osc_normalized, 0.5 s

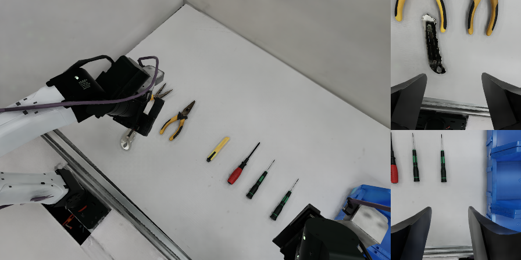R 278 -191 227, 67 -2 -74, -3 -100 1, 52. L 268 280 135, 39 8 -92, 16 -99 -1, 78. Camera 155 -24 759, 28 24 -93, 63 -77 -1

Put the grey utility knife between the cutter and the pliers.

[0.000, 0.000, 0.000, 0.000, 0.000, 0.000, -0.17, -0.054, 0.150, -0.268, -0.049, 0.189, 0.154, -0.26]
